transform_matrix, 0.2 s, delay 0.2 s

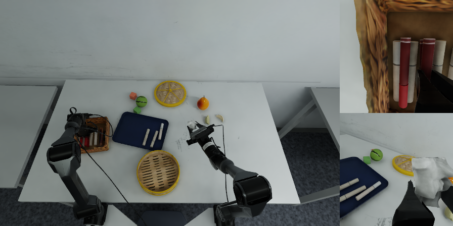R 377 -156 182, 87 43 -23, 47 -87 16, 43. L 387 435 37, 10 14 -98, 15 -98 -13, 13. Camera -103 -31 1045, 54 -1 -84, 1 -100 2
right matrix: 0.131 0.470 0.873 0.377 0.245 -0.869 0.430 -0.156 0.961 0.158 -0.229 0.182; gripper: 0.043
left matrix: 0.983 0.151 0.105 0.387 0.136 -0.981 0.142 0.435 0.124 -0.125 -0.984 0.037; gripper: 0.013

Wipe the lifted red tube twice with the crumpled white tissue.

right matrix: 0.131 0.470 0.873 0.377 0.245 -0.869 0.431 -0.156 0.961 0.158 -0.229 0.182; gripper: 0.038
left matrix: 0.983 0.151 0.105 0.387 0.135 -0.981 0.142 0.435 0.124 -0.126 -0.984 0.037; gripper: 0.028
